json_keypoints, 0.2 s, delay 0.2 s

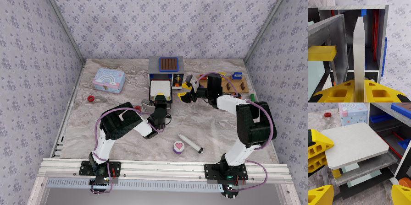R 385 -101 141, 37 86 -34, 92 -40 -1, 59. L 367 13 119, 100 -1 -1, 1 -1 100, 7. Camera -167 13 906, 53 4 -85, 3 -100 -2
{"right": {"points": [340.1, -204.7, 182.5, 348.2, -85.4, 141.5, 421.1, -117.0, 140.9]}, "left": {"points": [246.7, 14.1, 120.8, 366.8, 13.1, 132.6, 366.4, 13.2, 105.7]}}

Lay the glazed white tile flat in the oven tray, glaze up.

{"right": {"points": [340.1, -204.7, 182.4, 347.6, -85.2, 141.4, 421.4, -117.2, 140.7]}, "left": {"points": [252.0, 17.1, 121.3, 372.0, 17.8, 131.3, 372.0, 18.0, 111.3]}}
